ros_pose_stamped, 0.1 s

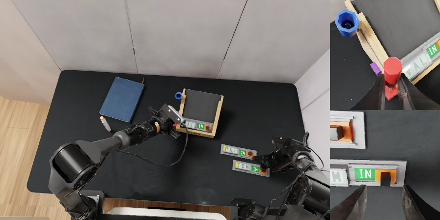R 187 -397 58, -7 1 -100, -13 -99 0, 40. L 352 -4 136, 56 -53 -63, -69 -72 0, 14. Camera -15 18 1012, 41 2 -91, 5 -100 1
right_pose: {position: {x: 0.1869, y: -0.3974, z: 0.0577}, orientation: {x: -0.997, y: 0.064, z: 0.037, w: 0.000}}
right_gripper: {position: 0.0395}
left_pose: {position: {x: 0.3523, y: -0.0037, z: 0.1355}, orientation: {x: 0.839, y: -0.337, z: 0.397, w: 0.159}}
left_gripper: {position: 0.0136}

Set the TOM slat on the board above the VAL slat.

right_pose: {position: {x: 0.1840, y: -0.3988, z: 0.0587}, orientation: {x: -0.996, y: 0.075, z: 0.044, w: 0.004}}
right_gripper: {position: 0.0384}
left_pose: {position: {x: 0.3526, y: -0.0035, z: 0.1357}, orientation: {x: 0.839, y: -0.337, z: 0.397, w: 0.159}}
left_gripper: {position: 0.0000}
